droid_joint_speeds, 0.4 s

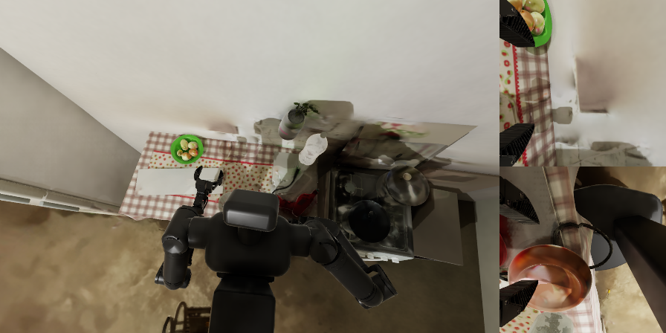R joints 56 -47 -8 -135 81 -46 36, 80 -180 91, 7 42 -90, 18 89 43, 82. L joints 39 11 1 -115 6 -2 -3, 365 240 154, 95 -12 -28, -14 -99 -3, 105. Camera -3 5 1350, 31 2 -95, 8 -100 1

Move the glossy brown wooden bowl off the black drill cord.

[-0.45, 0.05, 0.43, 0.28, 0.21, -0.08, -0.07, 0.40, 0.00, 0.00, 0.00, 0.00, 0.00, 0.00, 0.00, 0.00]
